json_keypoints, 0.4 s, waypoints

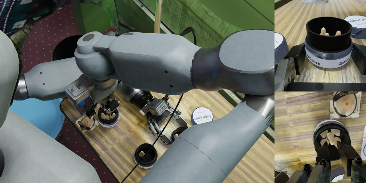R 301 52 49, 0 0 -100, 27 96 0, 16. L 360 -171 14, -16 -95 -27, -98 17 -1, 62. Camera 22 -237 960, 37 25 -89, 55 -83 0
{"right": {"points": [301.3, 51.5, 169.5, 296.1, 34.1, 49.5, 305.9, 69.1, 49.5]}, "left": {"points": [379.3, -56.9, 46.1, 319.2, -163.7, 13.5, 399.8, -177.8, 14.1]}}

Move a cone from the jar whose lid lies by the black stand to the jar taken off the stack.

{"right": {"points": [301.9, 51.4, 155.1, 296.9, 33.9, 35.1, 306.8, 69.0, 35.1]}, "left": {"points": [379.4, -56.8, 46.2, 322.8, -164.2, 13.5, 396.6, -177.1, 14.1]}}
